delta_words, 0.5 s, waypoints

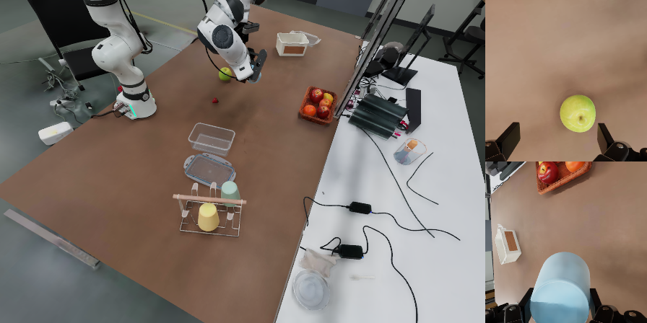R 79 575 941, 33 70 63, -31 71 -63, 64. L 19 674 1309, -7 99 -9, -67 -12 -73, 88. Camera 863, 6 81 59, 100 -8 0

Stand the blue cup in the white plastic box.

R right 47 down 6 away 112 tipaway 31 cw 2 tipright 17 close 39 L right 114 up 62 away 36 tipnear 28 ccw 5 tipleft 22 open 1
